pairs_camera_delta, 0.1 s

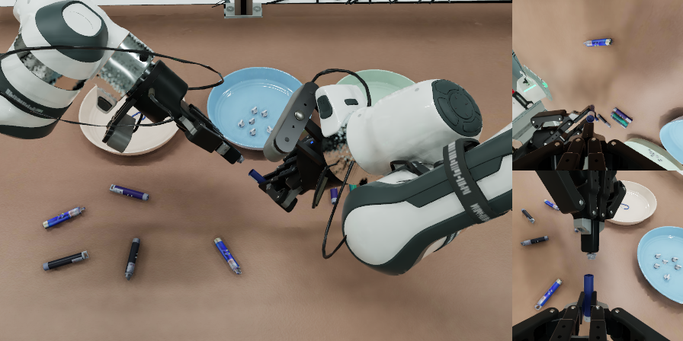R 21 21 876, -55 24 80, 41 -75 51, 12. L -38 -25 859, 73 61 32, -14 -32 94, 3. Camera 854, 1 -55 -83

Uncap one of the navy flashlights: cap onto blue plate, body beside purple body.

R: position x=+15 y=-1 z=+6 rotation rx=-1.8 ry=+1.6 rz=+1.6 grip=-11 | L: position x=-20 y=-18 z=-7 rotation rx=+1.5 ry=+0.9 rz=+0.6 grip=-3
